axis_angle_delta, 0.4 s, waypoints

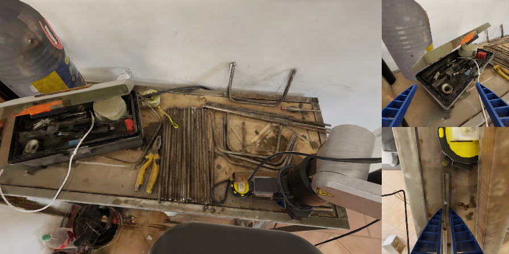R 254 -231 13, 0 0 -100, 100 0 0, 12. L 238 520 207, 86 -44 -26, -46 -89 -1, 102. Camera 124 11 622, 48 5 -87, 9 -100 0

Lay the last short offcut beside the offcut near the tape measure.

right position: 0.0 0.0 0.5; rotation: -0.72 -0.37 0.58 0.1; gripper: 1.2
